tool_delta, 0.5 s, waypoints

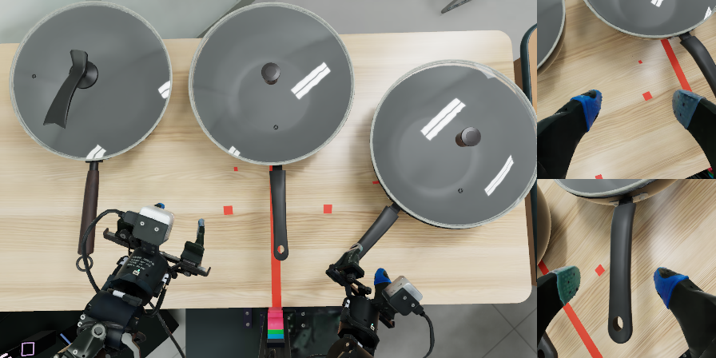R 172 719 -85, 29 65 70, 68 37 -63, 66. L -155 636 -5, 25 71 66, 94 -1 -34, 65. Camera 851, -2 100 9, 100 2 0

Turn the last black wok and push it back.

R476505536500499499499 L500500500500500500501
